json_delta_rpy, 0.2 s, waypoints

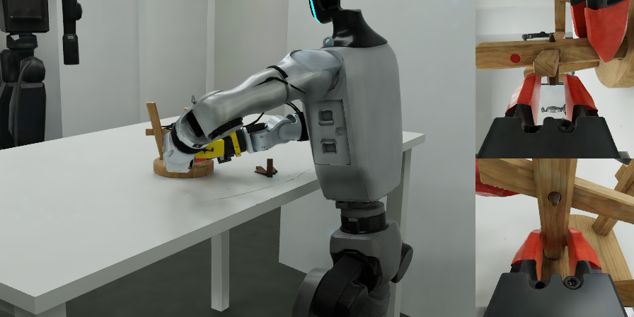R 325 83 49, 72 65 -24, 69 -69 23, 19. L 316 119 96, 67 -74 3, 5 0 -100, 20. Camera -548 1095 352, 57 -79 -23, -81 -59 1

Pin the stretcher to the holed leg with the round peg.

{"right": {"position": {"x": -0.2, "y": 0.1, "z": 0.0}, "rotation": {"roll": 0.0, "pitch": 0.1, "yaw": -0.1}, "grip": 0.00}, "left": {"position": {"x": -4.1, "y": 5.5, "z": 0.2}, "rotation": {"roll": 0.3, "pitch": -0.2, "yaw": 0.1}, "grip": 0.23}}
